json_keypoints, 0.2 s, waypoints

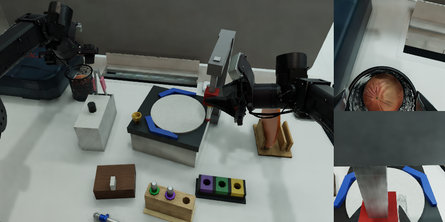R 468 -81 187, 13 95 -28, 99 -14 0, 28. L 616 362 132, 59 16 -79, 27 -96 0, 69. Camera -26 -71 606, 70 15 -70, 20 -98 0
{"right": {"points": [451.7, -195.4, 220.7, 444.1, -77.9, 187.4, 491.5, -84.6, 187.3]}, "left": {"points": [545.3, 342.6, 226.5, 628.2, 319.0, 132.0, 604.7, 404.4, 131.6]}}

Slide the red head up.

{"right": {"points": [450.5, -195.8, 258.1, 456.7, -79.7, 226.7, 476.5, -82.5, 226.8]}, "left": {"points": [545.5, 342.6, 225.1, 628.4, 318.3, 130.3, 604.5, 405.1, 130.0]}}
